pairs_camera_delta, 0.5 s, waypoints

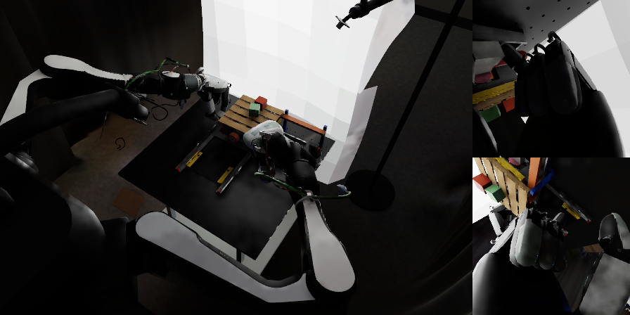R 70 28 976, -33 67 66, 27 74 -62, 52, tips 35 109 72, 37 33 78, 23 74 6, 39 72 -7, 54 70 -19. L -57 -145 1237, 59 77 25, 54 -61 58, 27, tips 35 -100 74, 36 -47 76, 19 -74 13, 34 -73 -1, 49 -73 -14. Camera 899, 0 -64 -77

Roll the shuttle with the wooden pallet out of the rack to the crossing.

R: position x=+0 y=+0 z=+0 grip=+4 thumb thumb_x=+0 thumb_y=-1 thumb_z=+0 index index_x=+0 index_y=+0 index_z=+0 | L: position x=-14 y=-7 z=+6 rotation rx=+0.2 ry=-0.1 rz=+0.1 grip=-27 thumb thumb_x=+0 thumb_y=+0 thumb_z=+0 index index_x=+0 index_y=+0 index_z=+0 little little_x=+0 little_y=+0 little_z=+0
